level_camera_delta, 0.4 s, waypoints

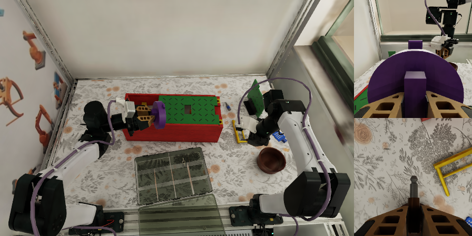R 300 720 368, -15 98 10, 36 -4 93, 11. L -85 604 404, 97 -2 24, 24 5 -97, 18. Camera 879, 1 84 54, 100 -1 0

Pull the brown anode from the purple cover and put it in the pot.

R615548467481508468489 L500500500500500500482
